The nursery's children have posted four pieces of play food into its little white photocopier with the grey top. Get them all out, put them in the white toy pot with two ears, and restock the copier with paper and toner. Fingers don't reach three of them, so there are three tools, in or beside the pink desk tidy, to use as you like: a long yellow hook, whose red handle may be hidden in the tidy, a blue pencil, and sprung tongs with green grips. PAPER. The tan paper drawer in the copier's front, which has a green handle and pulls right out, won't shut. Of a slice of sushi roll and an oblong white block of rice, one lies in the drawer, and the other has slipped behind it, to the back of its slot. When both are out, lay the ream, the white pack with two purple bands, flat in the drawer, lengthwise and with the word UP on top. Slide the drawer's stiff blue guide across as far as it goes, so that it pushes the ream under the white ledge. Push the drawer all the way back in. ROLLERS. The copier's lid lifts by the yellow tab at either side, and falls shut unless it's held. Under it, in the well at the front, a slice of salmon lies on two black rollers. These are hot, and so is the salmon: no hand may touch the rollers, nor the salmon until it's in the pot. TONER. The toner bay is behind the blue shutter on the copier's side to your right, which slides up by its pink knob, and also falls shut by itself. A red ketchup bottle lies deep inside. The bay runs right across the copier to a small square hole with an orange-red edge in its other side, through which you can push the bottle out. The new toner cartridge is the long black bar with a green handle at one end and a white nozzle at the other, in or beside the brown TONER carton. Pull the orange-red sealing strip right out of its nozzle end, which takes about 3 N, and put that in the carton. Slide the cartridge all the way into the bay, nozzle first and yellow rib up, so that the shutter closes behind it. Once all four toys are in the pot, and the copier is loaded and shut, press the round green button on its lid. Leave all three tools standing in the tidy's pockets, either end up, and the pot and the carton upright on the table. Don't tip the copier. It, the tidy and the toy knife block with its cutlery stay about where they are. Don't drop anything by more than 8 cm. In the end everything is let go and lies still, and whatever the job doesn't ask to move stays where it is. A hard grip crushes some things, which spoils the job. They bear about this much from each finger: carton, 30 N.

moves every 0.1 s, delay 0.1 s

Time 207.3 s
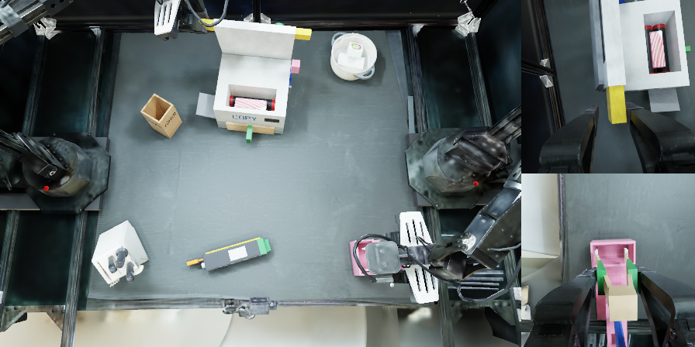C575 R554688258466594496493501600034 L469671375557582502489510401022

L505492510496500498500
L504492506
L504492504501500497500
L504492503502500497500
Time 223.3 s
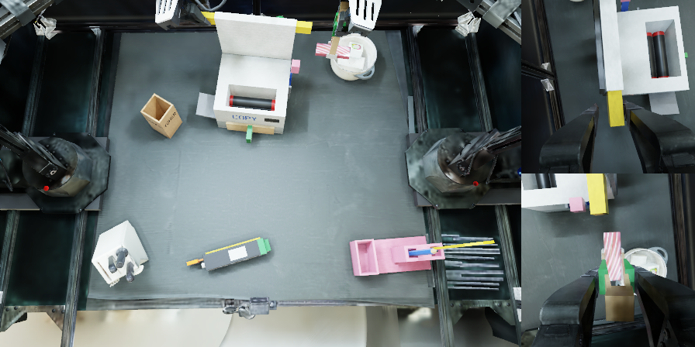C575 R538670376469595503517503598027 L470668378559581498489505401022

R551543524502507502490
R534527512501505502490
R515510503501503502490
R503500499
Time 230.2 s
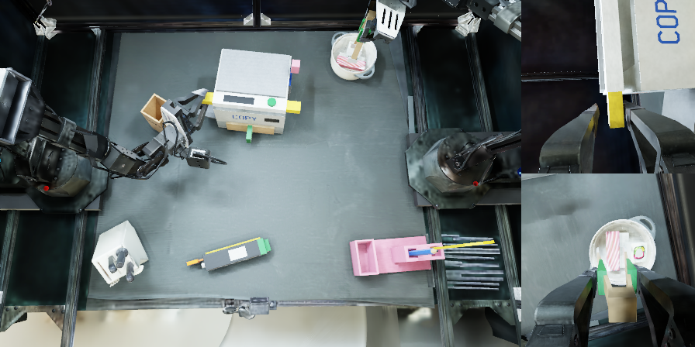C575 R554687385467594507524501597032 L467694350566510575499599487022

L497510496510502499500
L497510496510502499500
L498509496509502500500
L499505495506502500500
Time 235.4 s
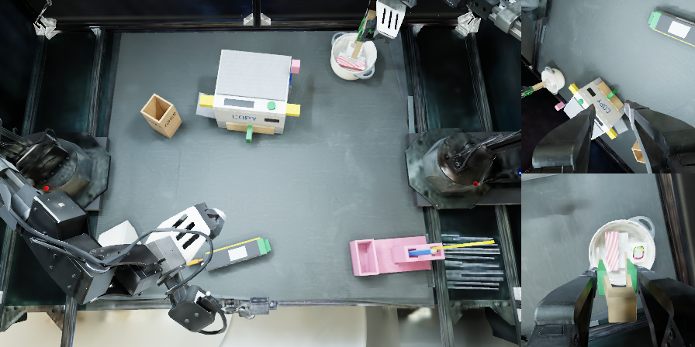C575 R554687385467594507525501597032 L480652270551580531435559453029

L506490498498502497500
L504493498499501497500
L503496499
L501496500
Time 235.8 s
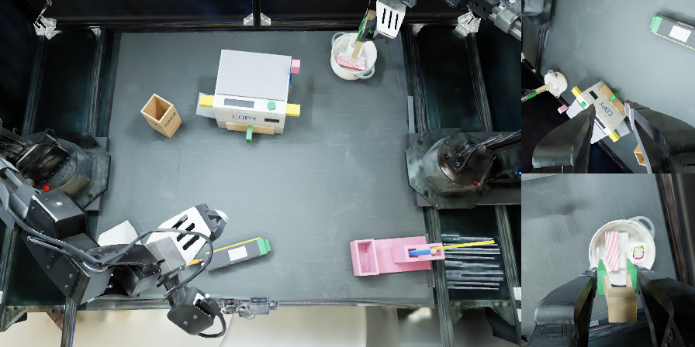C575 R554687385467594507525501597032 L481651269553580529435560454029

L501496501
L500498501
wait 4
R498499496
R493498487499499499500
R486495473498498499500
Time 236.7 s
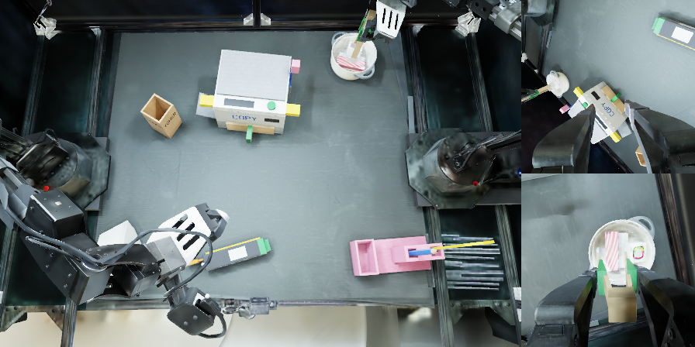C575 R554686385467594507525501597032 L481650269554579529436561454029

R480494455497495498500
R477494440497494496500
R479493430497493495500
R484493424498492495500
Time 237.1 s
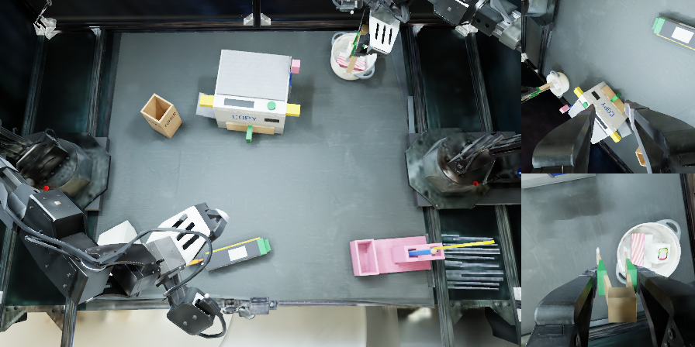C575 R548683371469595505523503597032 L481650269554579529436561454029

R491494420499492495500
R500496421499493494500
R508497423500493494500
R515499429501493495500
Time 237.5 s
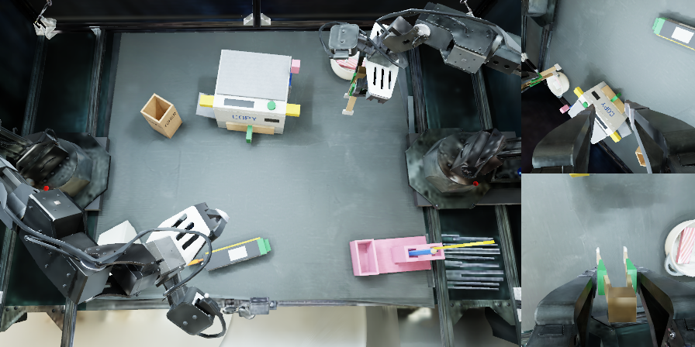C575 R546679344473596502517503599032 L481650269554579529436561453029

R520501436502494496500
R523502446502495497500
R525504455502495497500
R524505465502496497500
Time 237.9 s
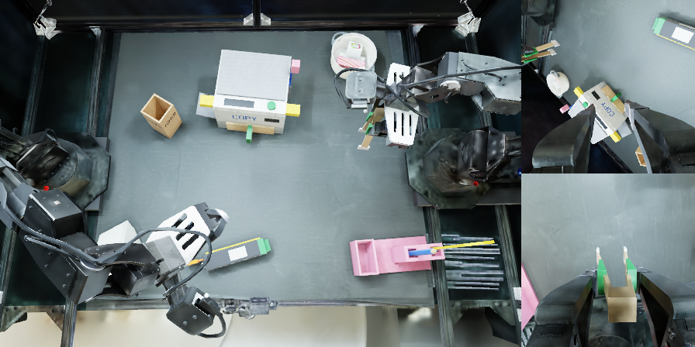C575 R553677322475597502512501599032 L481650269554579529436561453029

R522506473502496497500
R517506482502497498500
R511507490502498498500
R506507495502499497500
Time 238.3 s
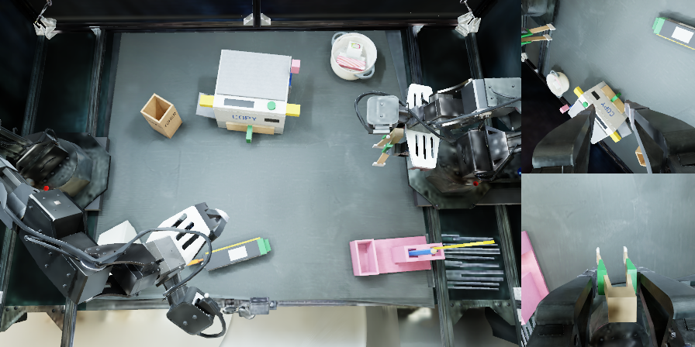C575 R560677313474597503509499600032 L481650269554579529436561453029

R502506498501499497500
R502507499501499497500
R501506500501499497500
R501507500501499497500
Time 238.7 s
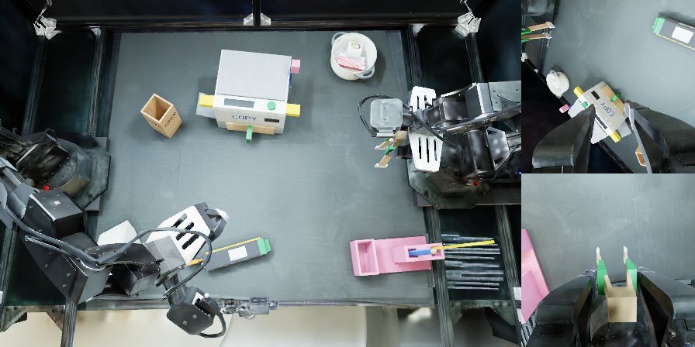C575 R561677313474596504509499600032 L481650269554579529436561453029

R501506500501499497500
R501506499
R500504499
R500502500
hold
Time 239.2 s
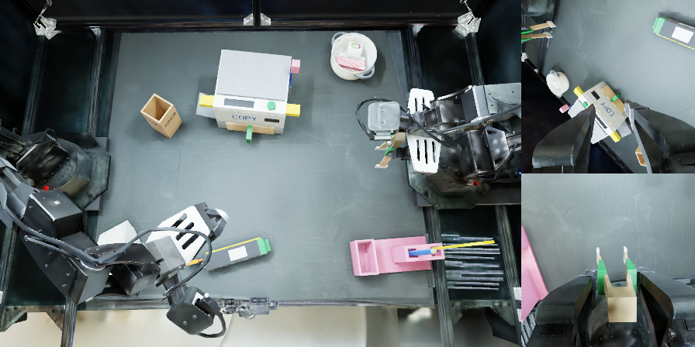C575 R561678313476597504508498600032 L481650269554579529436561453029

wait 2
R498500498
R493502491
R486503481500498501500
R480503469501497502500
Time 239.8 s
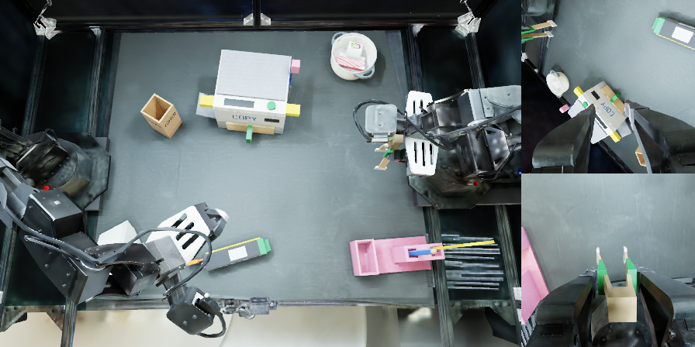C575 R560680311477597504509497600032 L481650269554579529436561453029

R475503456501496504500
R474503444500494505500
R478505435499493506500
R484506429499493507500
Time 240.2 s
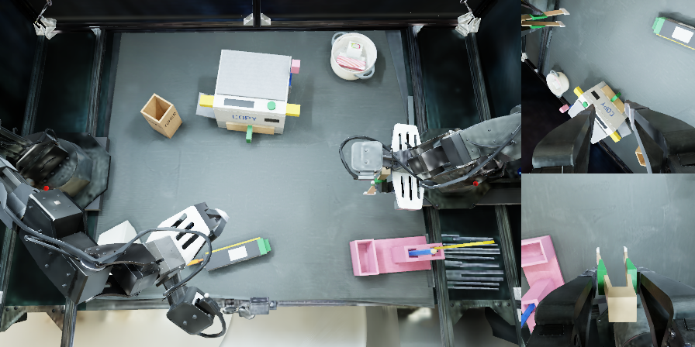C575 R554683295475597504505497600032 L481650269554579529436561453029

R491508426498492507500
R499508428497492506500
R504506435496493506500
R507503448496494505500
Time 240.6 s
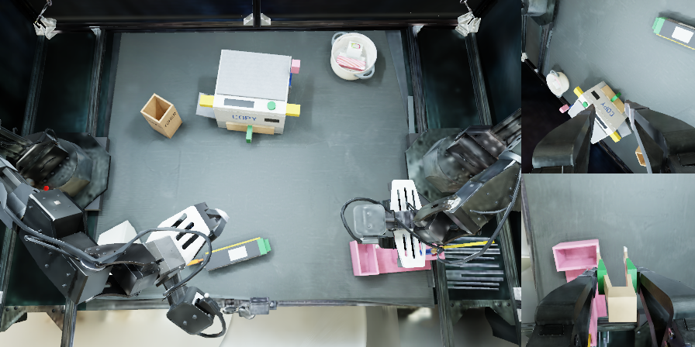C575 R553688270470595500498499600032 L481650269554579529436561453029

R504499465497496504500
R500496483498498503500
R497494494
R496493498
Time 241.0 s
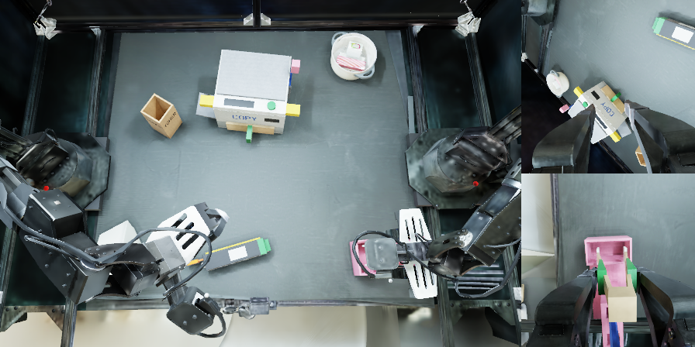C575 R555690260468595498493500600032 L481650269554579529436561453029

R496493497
R496493497
R497493498
R497494498
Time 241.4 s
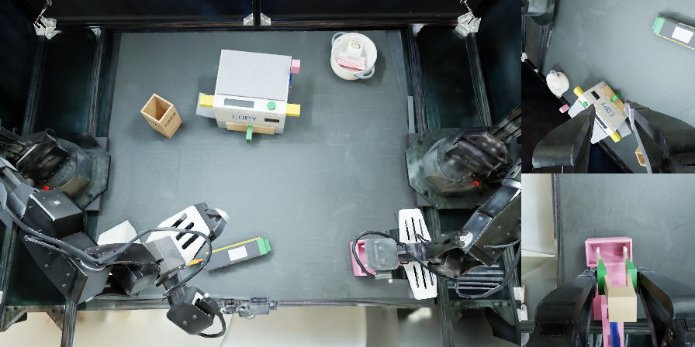C575 R555690259467594497493501600032 L481650269554579529436561453029

R498496500
R499497500
R500497500
R500498500
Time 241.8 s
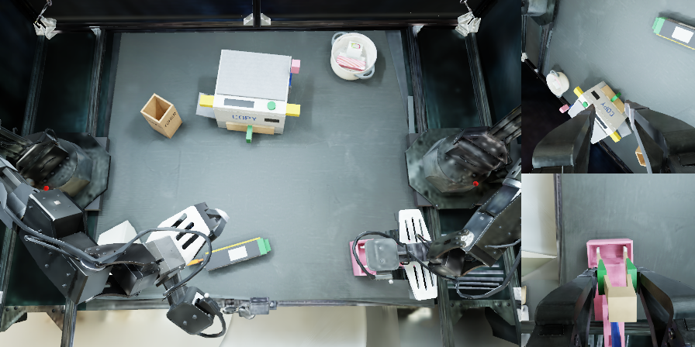C575 R555689259466594497493501600032 L481650269554579529436561453029

hold
hold
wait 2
R501500500500500500504
R503499500
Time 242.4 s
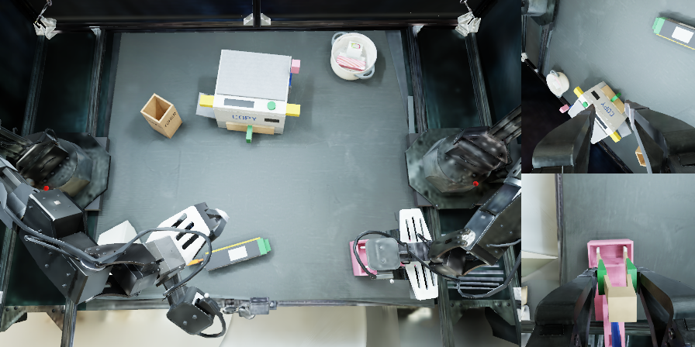C575 R554688259466594496493502600032 L481650269554579529436561453029

R503500500
R503500500
R502504500
R502508501
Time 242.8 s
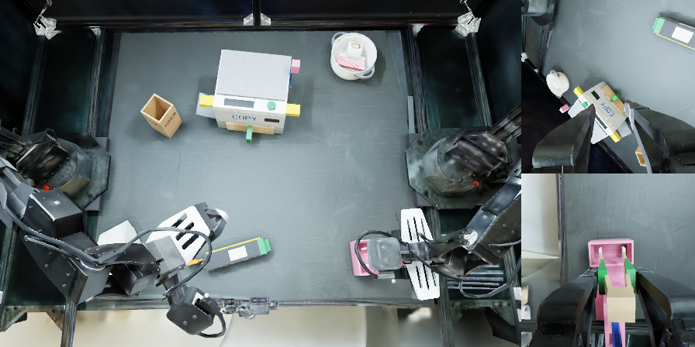C575 R555688259466594496493502600030 L481650269554579529436561453029

R502511501
R502513501
R502515501
R503517502
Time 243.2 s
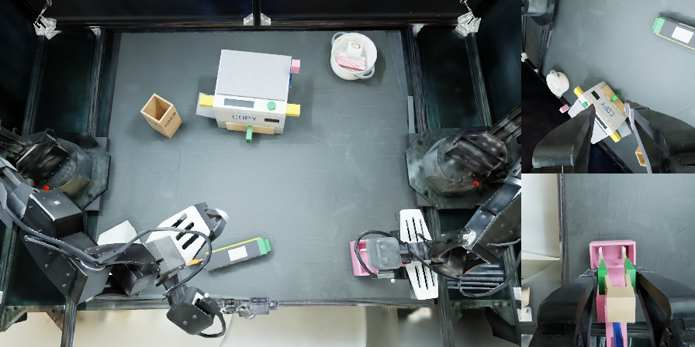C575 R555689258465593495493503600030 L481650269554579529436561453029

R503519502
R502520502
R503521502
R503521502
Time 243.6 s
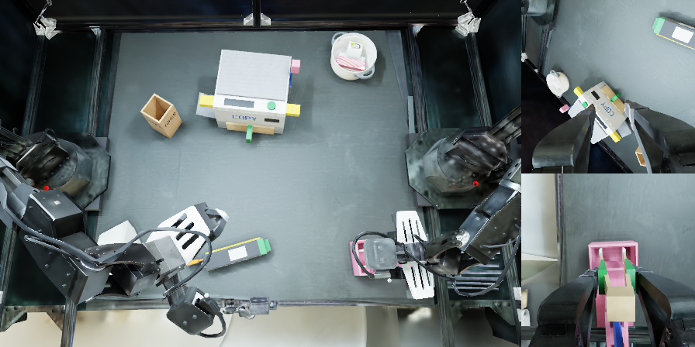C575 R555694258465593495493503600030 L481650269554579529436561453029

R503520502
R503519503
R503517502
R503513503
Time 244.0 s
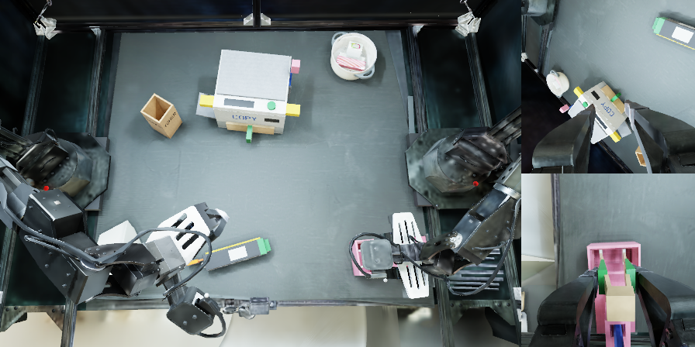C575 R554698258465593495493503600030 L481650269554579529436561453029

R503512503
R504512503
R503513503
R503513503
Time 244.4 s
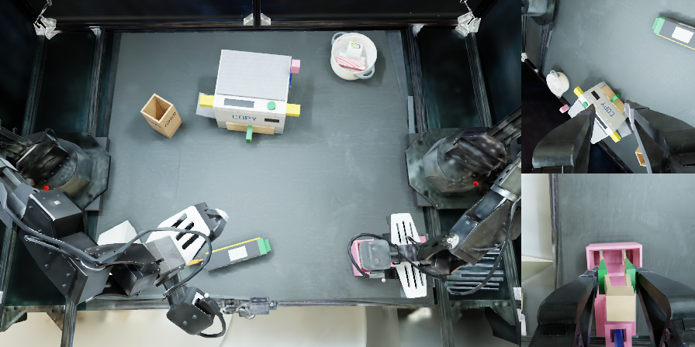C575 R554700258465593495493503600030 L481650269554579529436561453029

R503513503
R504511503
R504509503
R503507503
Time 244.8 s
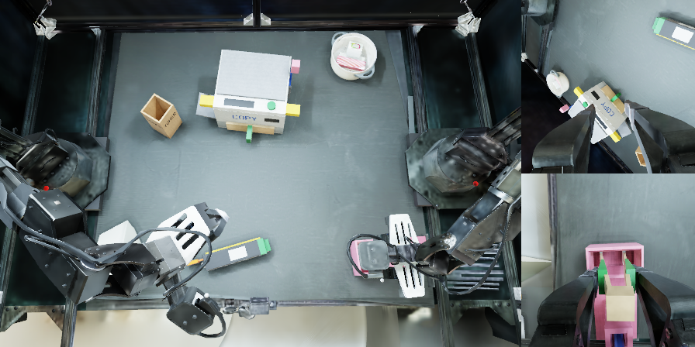C575 R554702258465593495493503600030 L481650269554579529436561453029

R503507503
R504507503
R503505502
R502503501
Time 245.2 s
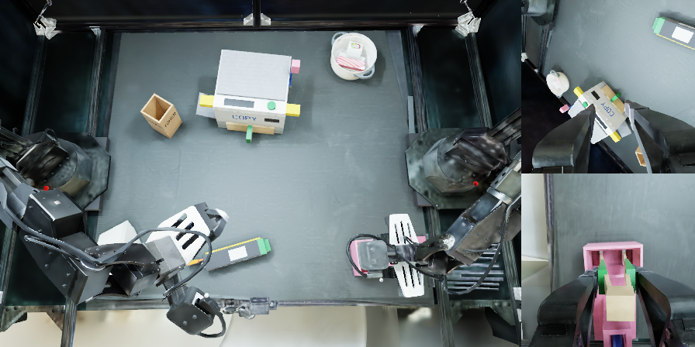C575 R555703259465594496493502600030 L481650269554579529436561453029

hold
hold
hold
hold
R500500500500500500526
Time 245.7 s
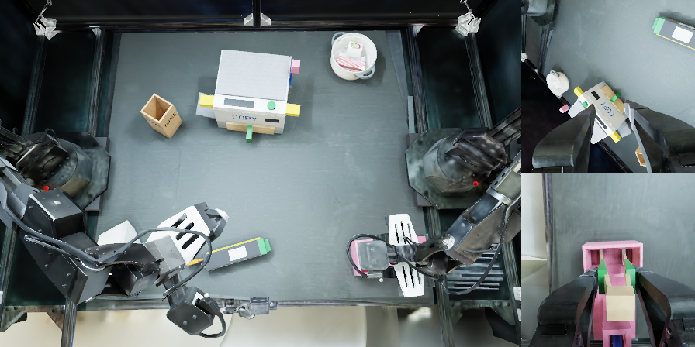C575 R555704259466594496493502600030 L481650269554579529436561453029

R500500500500500500526
R500499500500500500516
R500500500
hold
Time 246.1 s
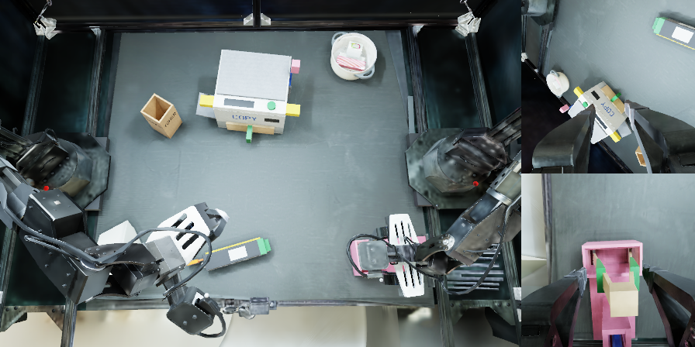C575 R555704259466594496493502600055 L481650269554579529436561453029

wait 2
R502491500
R505482501
R506473499
R505468497
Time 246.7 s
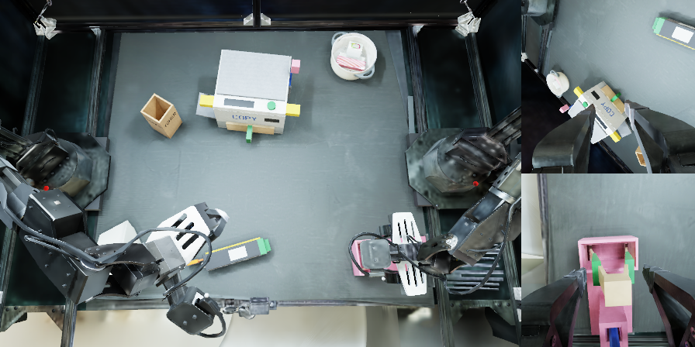C575 R557702260467594498494500600056 L481650269554579529436561453029

R505467497
R505467497
R505468497
R505467497
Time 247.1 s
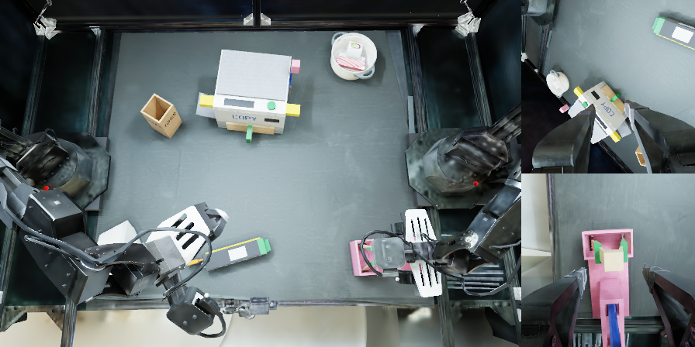C575 R560692260467594498494500600056 L481650269554579529436561453029

R505468498
R505467497
R504475501495492503500
R502482505492485506500
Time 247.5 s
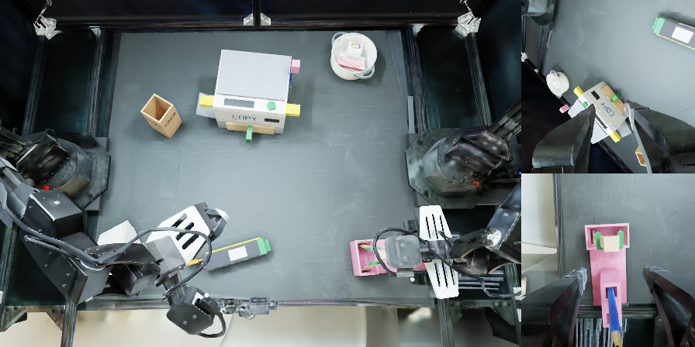C575 R562683260467594497492501600056 L481650269554579529436561453029

R501487509490481507495
R500491513490481507495
R500493514490482507494
R500493513490483507500
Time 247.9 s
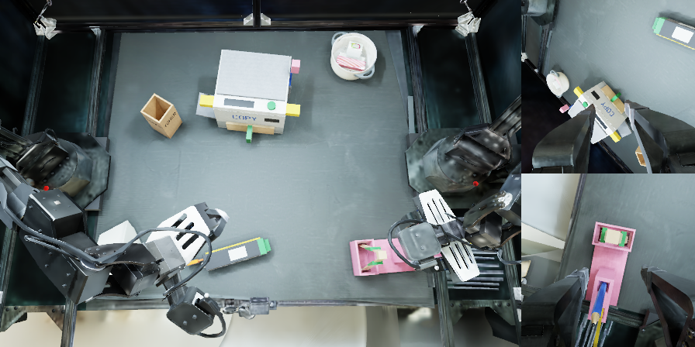C575 R563679262463590478467510594051 L481650269554579529436561453029

R501493512490482507500
R501493512490482506500
R500493512489483506495
R501494512489484505495
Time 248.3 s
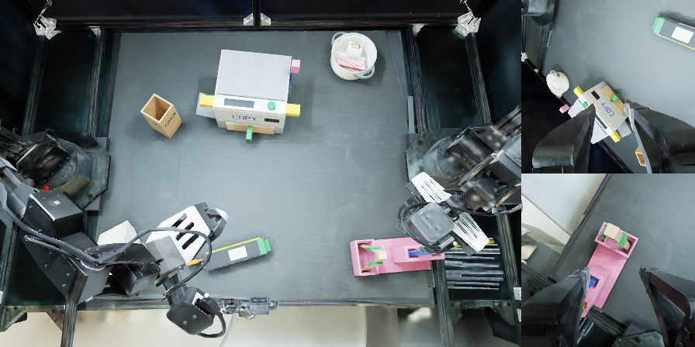C575 R564677266465584459442515580048 L481650269554579529436561453029

R501494512489484505494
R502494511489483504500
R503494510488483504500
R503493509487483503500
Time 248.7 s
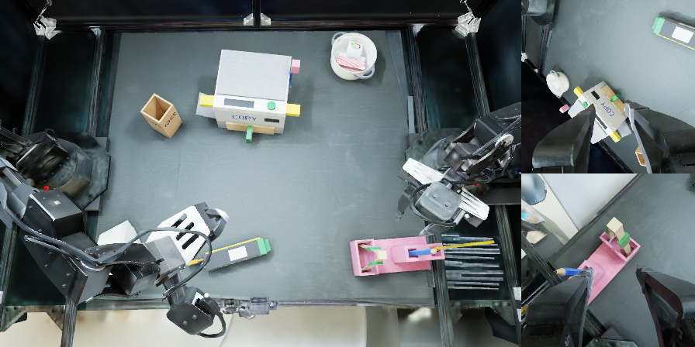C575 R565675270471576442423517561041 L481650269554579529436561453029

R503492509487483503495
R503493509488482503495
R503493509488481503494
R504492509487481504500
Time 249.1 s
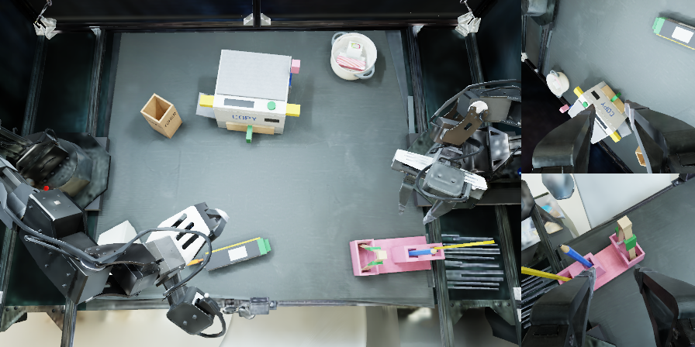C575 R566674274483567428409518538036 L481650269554579529436561453029

R503494507487481504500
R502495506487481505500
R504505500488481506500
R505513496488481506500
